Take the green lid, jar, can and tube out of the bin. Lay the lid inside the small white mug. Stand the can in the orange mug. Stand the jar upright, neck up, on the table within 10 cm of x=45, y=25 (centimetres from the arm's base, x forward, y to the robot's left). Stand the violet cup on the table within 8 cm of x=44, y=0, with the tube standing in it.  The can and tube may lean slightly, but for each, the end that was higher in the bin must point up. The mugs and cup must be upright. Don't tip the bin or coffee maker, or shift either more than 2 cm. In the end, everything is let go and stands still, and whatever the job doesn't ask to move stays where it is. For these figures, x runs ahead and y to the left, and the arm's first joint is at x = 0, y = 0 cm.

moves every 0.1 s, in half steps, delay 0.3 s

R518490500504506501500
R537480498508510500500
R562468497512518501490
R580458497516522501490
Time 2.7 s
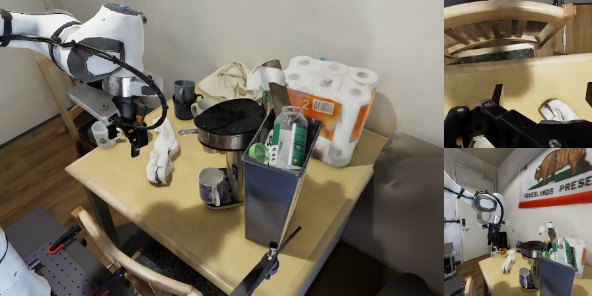C542 R436653415484598490425495566089e369553336

R588456498518524502486
R590458501520524502495
R592460501520524502490
R592462501520522504494
R594464500520522504489
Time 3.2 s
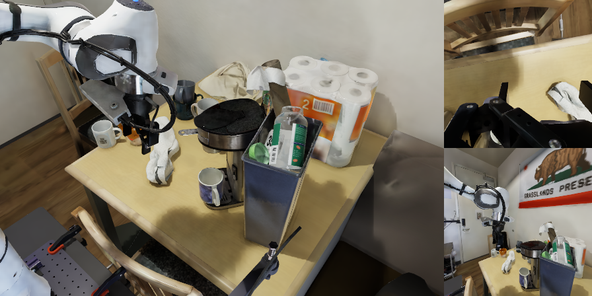C542 R447647414485599499433491573076e370553336

R597464498520522502494
R597466496520522502490
R597468496520522502495
R597468494520522502490
R599470495520524502494
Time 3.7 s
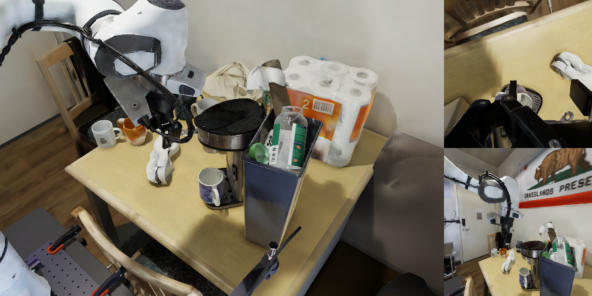C542 R463640412485598512445482581062e374553338

R600472493520524502489
R602474491520522502494
R603476489520522500490
R604478490518522500494
R603480487518522500490
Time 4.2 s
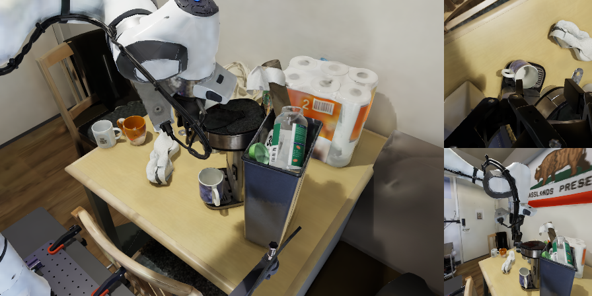C542 R479634410487596525458472586048e380553341

R603480487518522500494
R605482486518522500490
R606482482518522500494
R608484482518522500490
R607486480518522500495
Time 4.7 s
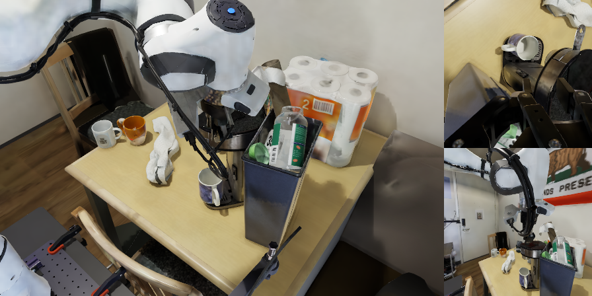C542 R496630407491592538471462588034e387553346

R578490488512514501495
R572492489512512501494
R565492491512512501494
R563490491512512501494
R547494492508508500500
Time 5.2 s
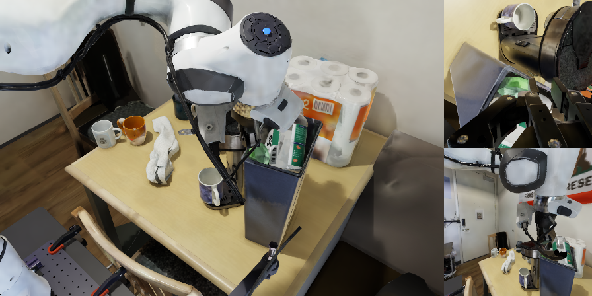C542 R512627403498588547484453587023e396555350

R539502498508504502500
R532508505506504501500
R529510506506504501500
R528512504506502501500
R526508503506502499500
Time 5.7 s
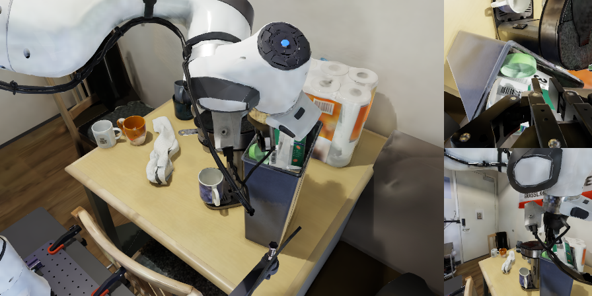C542 R521627402501586552490449585017e401557353

R523510505
R519512506
R517514508
R515510507
R513506505
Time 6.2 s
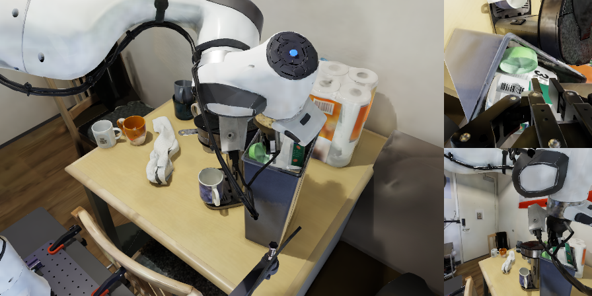C542 R523629403501585553492447584017e403558355

R511502504
R511498504
R511498504
R510500502
R506500501
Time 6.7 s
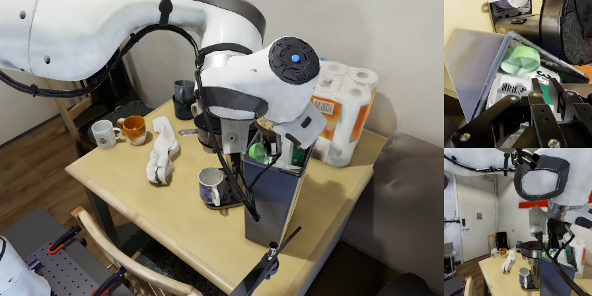C542 R524631403501585553492447584017e405558355

R504502499
hold
hold
hold
hold
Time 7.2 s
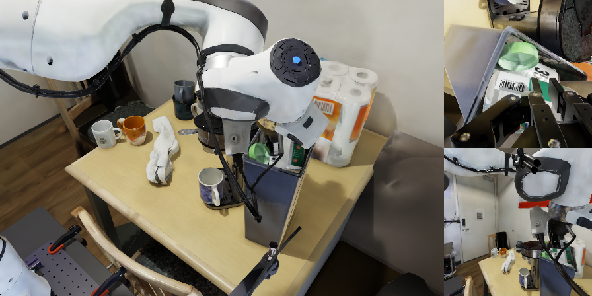C542 R525631404502584554491446584017e405559356

hold
R494512509504496499500
R492526517507490497500
R491540525507488497500
R488552528506488499500
R488554528504492499500
R490548527
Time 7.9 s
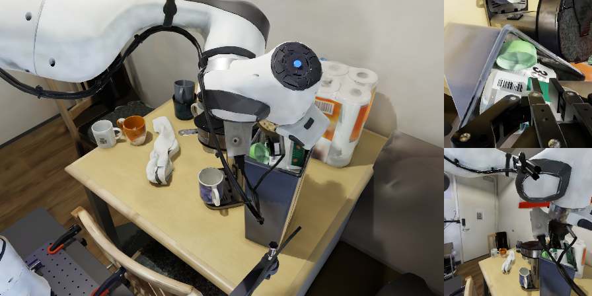C542 R526632405502583556489444582017e406559356

R490536518
R490528516
R489522514
R489520512
R489520512
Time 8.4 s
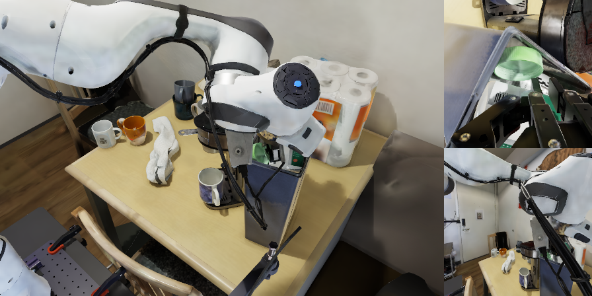C542 R525640410499582558485443581017e409561359

R489522512
R489520512
R490518510
R490516510
R488512508
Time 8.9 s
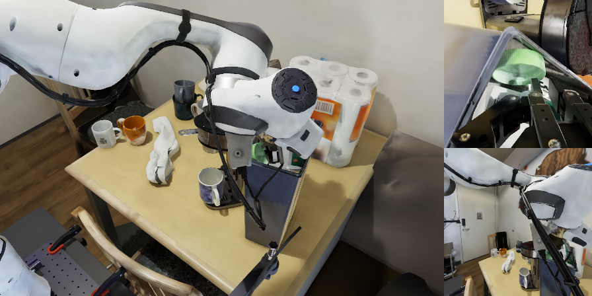C542 R525643412499581558485443580017e409561359

R489510506
R487506503
R487506503
R487504503
R487504503
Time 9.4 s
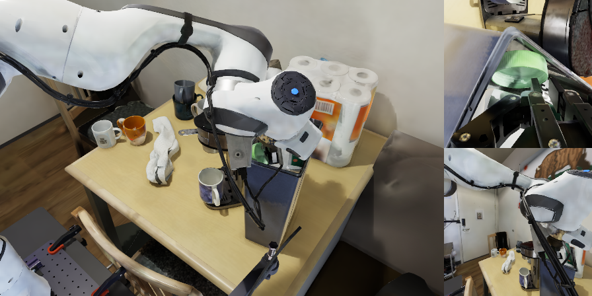C542 R525645413499581558485443580017e410561360

R487504503500500500483
R489500502502500500483
R492496500502500500485
R494494499502500500493
hold
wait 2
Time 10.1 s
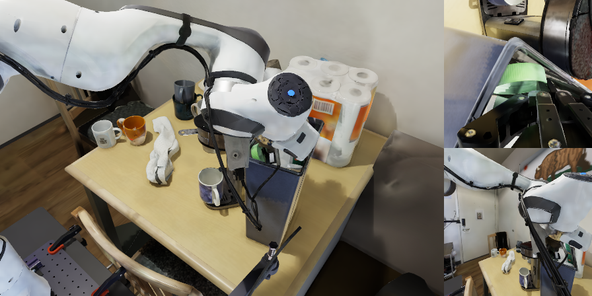C542 R524645414499581558485442580004e409561360

hold
hold
hold
hold
hold
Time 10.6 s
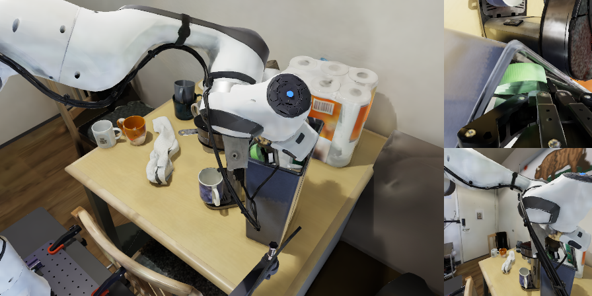C542 R524645414499581559485442580003e409561360

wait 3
R496486499
R492472500
R489456502
R485442501
R488434499
R491430496
R495436495495502505496
R497444493493502505496
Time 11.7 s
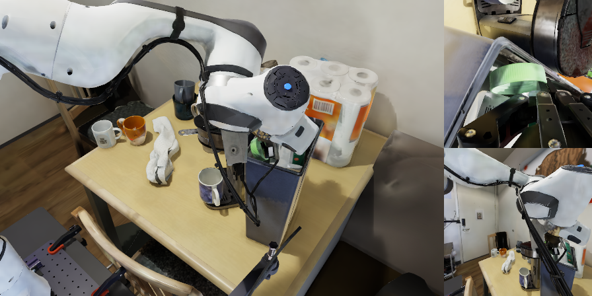C542 R523640415501580560483441579003e407560359

R497466493493502505496
R498484491491500506496
R496498491491500506496
R498504491491500506496
R498504491491502506496
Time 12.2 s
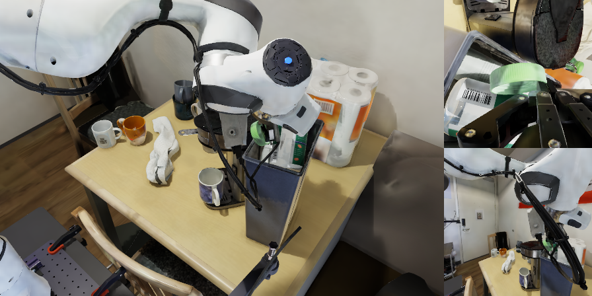C542 R523628416501579562483439578003e404558357

R500504492491502506496
R501502494493502505496
R503502497
R504504499
R504506501
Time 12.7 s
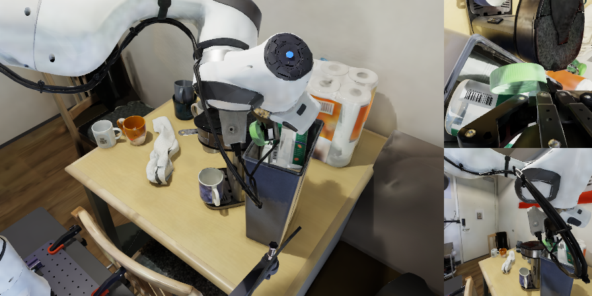C542 R522628415500580560484441579004e404558356

R504504501
hold
hold
hold
hold
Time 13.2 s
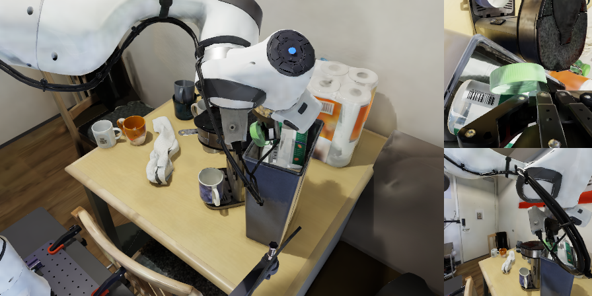C542 R523629415499581558485442580003e405559357

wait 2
R477494501
R456490503
R429484507502504500496
R404478510
R389476513504506499496
R383476514505508497496
R381478513505508497496
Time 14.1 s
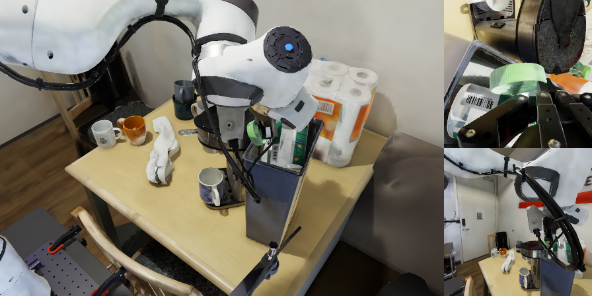C542 R519628415499582558486443581003e402558356

R381482513505508497496
R380486515505508495496
R382490518505508495496
R383492520503508495496
R385494523503508495496
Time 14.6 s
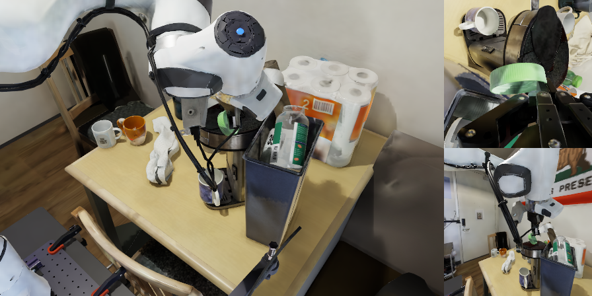C542 R503623418499581559489442581004e388554346

R388496525503508495496
R390498528503510495496
R394502528503510495496
R395504531503510495496
R397506533503508495496
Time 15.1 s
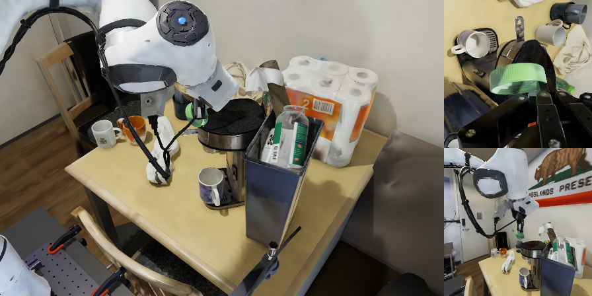C542 R484620423501580560492441580004e374553337

R399508534503508495496
R402510536503510495496
R406512539503510495496
R407514542503510495496
R409514544505510495496
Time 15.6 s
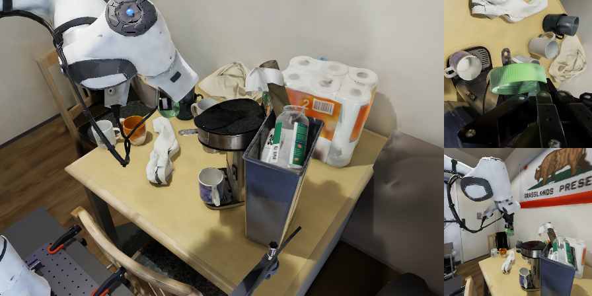C542 R467620430502580560495440580004e362555330

R412516547505510495496
R412516549507510495496
R414516549507510497496
R414514549507510497496
R416514548509510498496
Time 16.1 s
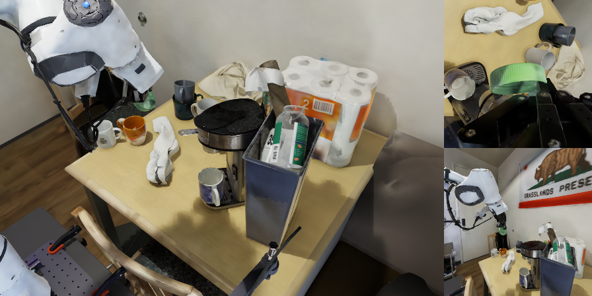C542 R451621439505580559497441580004e355558326

R418514548509510498496
R418516548509510498496
R419516546507510497496
R419516546507510497496
R421516546507510497496
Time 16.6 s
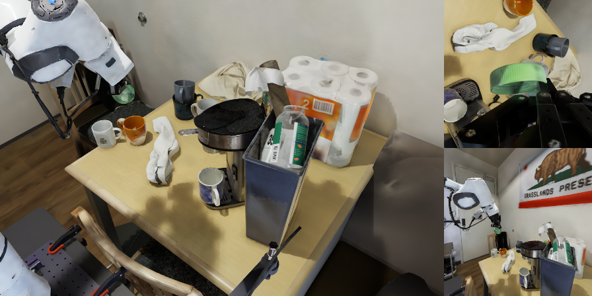C542 R436623450507580560500440580004e350559324

R421516545507510497496
R423516545507510497496
R423516545509510498496
R425516545508510500496
R427518546506510499496
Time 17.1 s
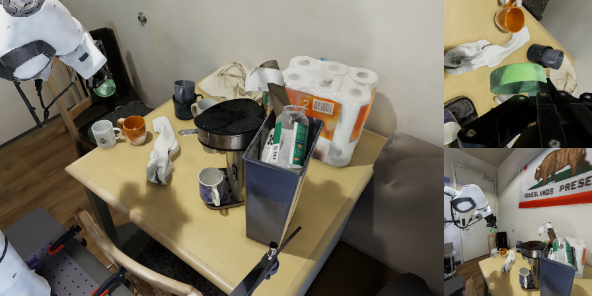C542 R421626460510579560503439579004e347560324

R428518548506510499496
R430520552506510499496
R431520557506508499496
R434522562506508501496
R439526565506510501496
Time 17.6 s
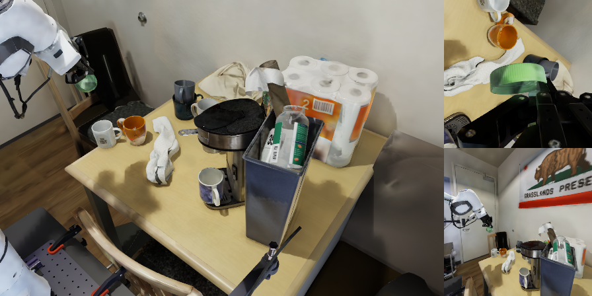C542 R406628469512578561506438578004e345561326

R447532568506510501496
R454536570506510499496
R460544571506510499496
R466548573504510499496
R474554574504510499496
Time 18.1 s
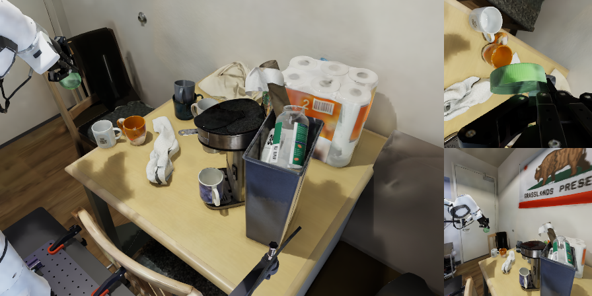C542 R391632479514577562509437577004e344560332

R480558575504510499496
R486564575504510499496
R490568574506510501496
R497570571506508501496
R501572570506508501496
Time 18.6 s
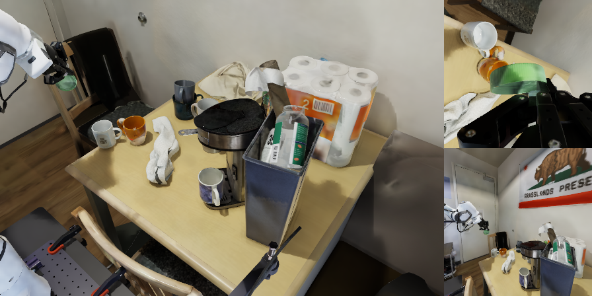C542 R382642491517577562513436576004e344559346

R508572567506506501496
R513572564506506501496
R518572561506506501496
R520572559506508499496
R522574558506508499496
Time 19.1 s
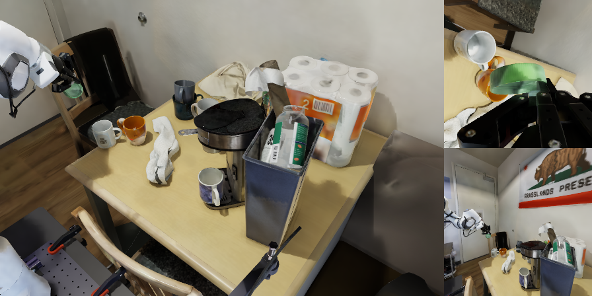C542 R381657502520577561516436575004e347559364

R525578556507506497496
R526586552507506495496
R528592549505506495496
R524594542505506495496
R518586539505506495496
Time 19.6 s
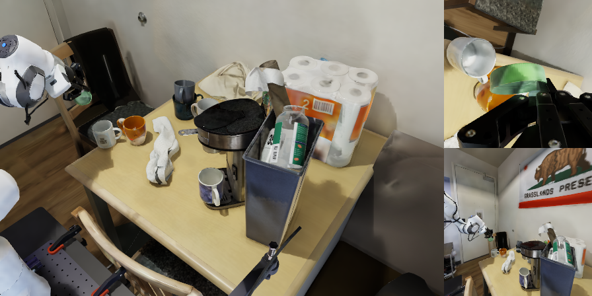C542 R383670511520576561520435574004e351564380

R515574534507504495496
R510548529507502497496
R507538524507502497496
R508530520507502497496
R506528518507500497496
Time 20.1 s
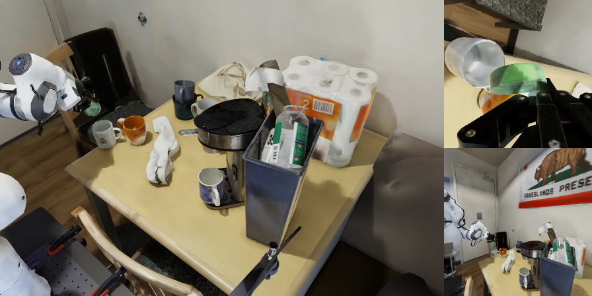C542 R386685515522576561521435573004e352571393

R505528515507500497496
R507526514507500497496
R507524514507500497496
R507524514507500497496
R505524513
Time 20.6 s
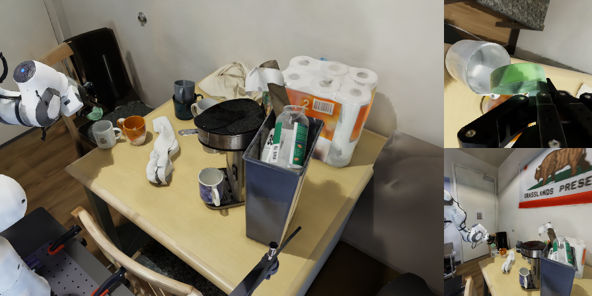C542 R386691516523576561522435573003e352574397

R505518513
R505512513
R505506513
R505504513
R504504509
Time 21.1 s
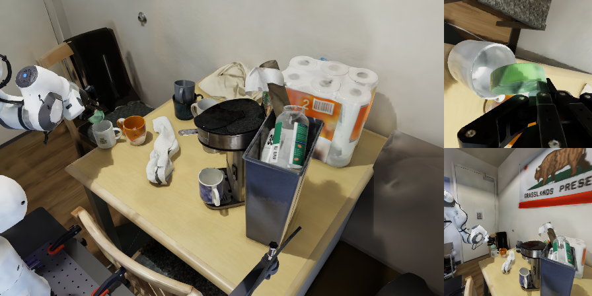C542 R386695516523576561522435573003e352576400

R505504507
R502502502
hold
hold
hold
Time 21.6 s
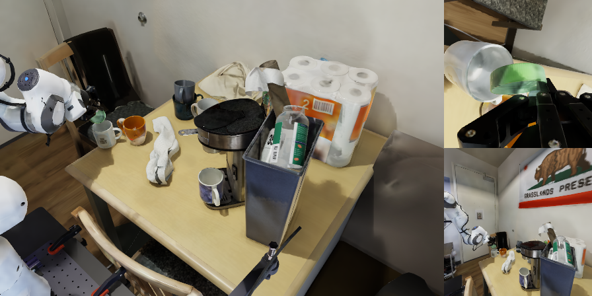C542 R387695518524574563521433571003e352578401

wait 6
R505508495498508502496
R510520492498514502496
R512534490498516500496
R514546491498516500496
R509554494498512498496
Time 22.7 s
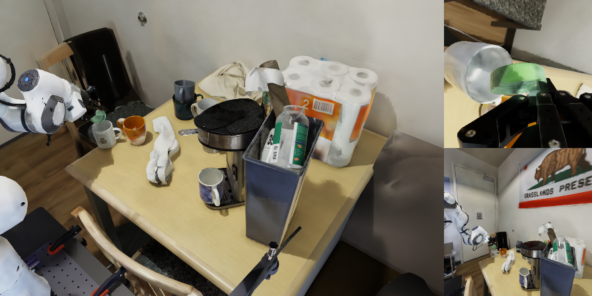C542 R387696518524574563522433571003e352579402

R508554500498510498496
R507550506500506498496
R505546507
R502536509
R505534507e486532519
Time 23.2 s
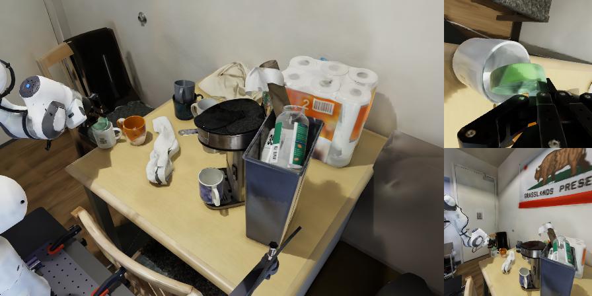C542 R389703516527575560527434571003e349582404

R505532505e484530517
R505524505
R509522504
R507518506
R505516507
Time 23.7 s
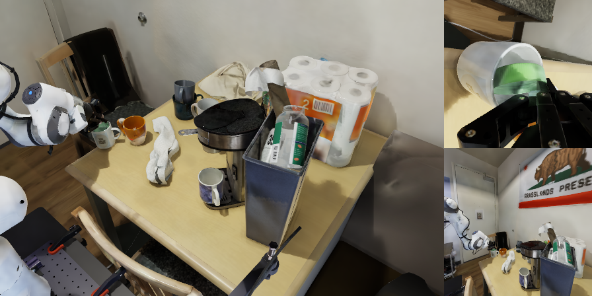C542 R388709516527575560528434570003e348587407

R505514507
R505514507
R505510507
R503508507
R503504507
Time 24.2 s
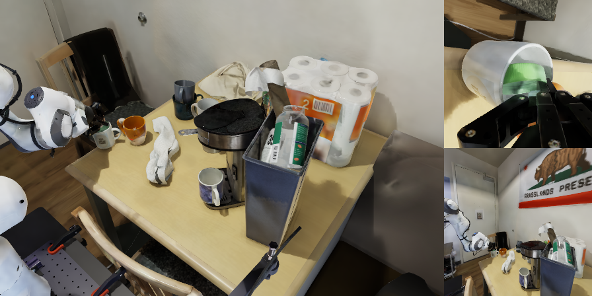C542 R388712516528575560528434570003e347589409

R503504507
R503504507
R503504507
R503502505503500497514
R502502502500500498507
R502500500500500498507
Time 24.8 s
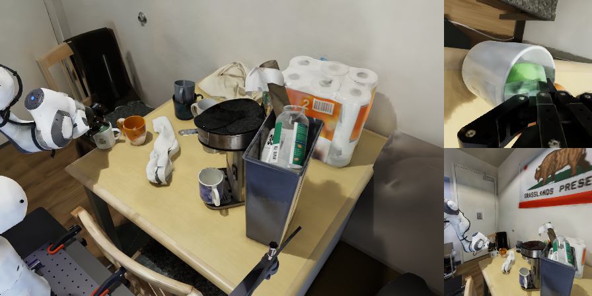C542 R388713516528575560528434570003e347590409

hold
R502496498
R502496498
R502496498
R500496498
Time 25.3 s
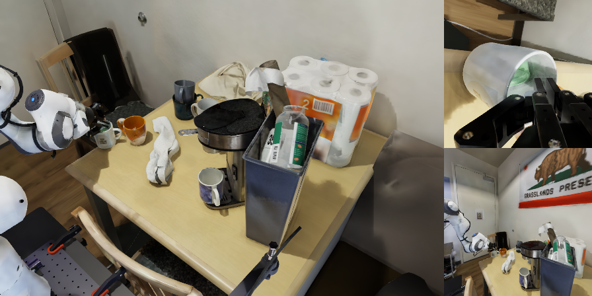C542 R389713517528575560527433569010e347591410

hold
hold
R499500496
R499502496
R501502496
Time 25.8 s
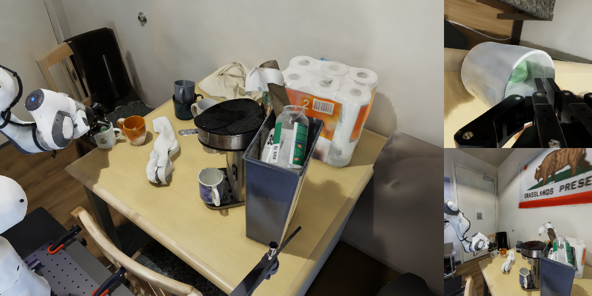C542 R389713517529574561527433569010e346591410

R501502496
R501502496
R499482494
R498462491
R499440484
R501424476496502499500
R518432455488502498506
R536446438483500494506
R551468423479500492510
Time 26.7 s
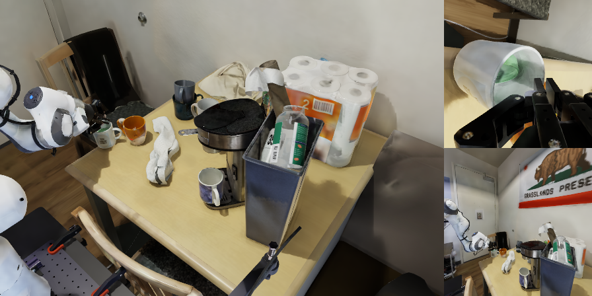C542 R389709518530573562526432568010e345589408

R563484415475498491505
R567494414474498488509
R565498416474496488505
R562500419474494488509
R560500421474494488505
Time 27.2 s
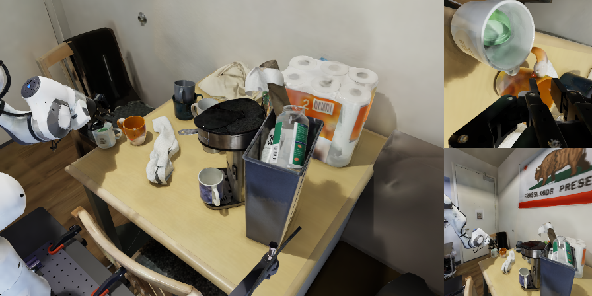C542 R398701509535576555524436573022e344582401

R562500421474494488510
R562500421474494488505
R560502421474494488510
R560504421474494488505
R559504423474494488510
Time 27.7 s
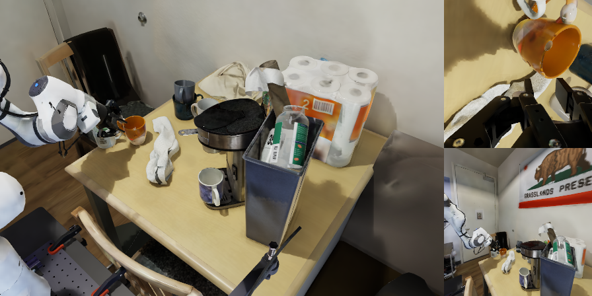C542 R413701497543579545519444581035e345579399

R561504423474494488506
R563506424472494488510
R565506424472494488505
R565508424472494488510
R567508424472494486505
